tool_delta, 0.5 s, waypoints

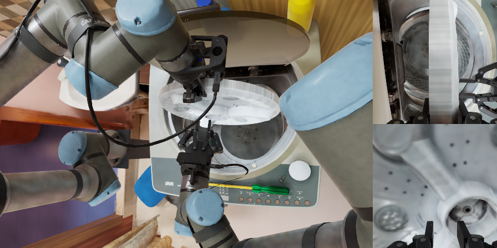R -218 725 89, 4 38 93, 98 16 -10, 32. L -177 580 164, -1 99 -13, -8 -13 -99, 31. Camera 856, -35 93 12, 93 36 0

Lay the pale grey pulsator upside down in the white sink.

R498500493500500500499 L500500500500500500469
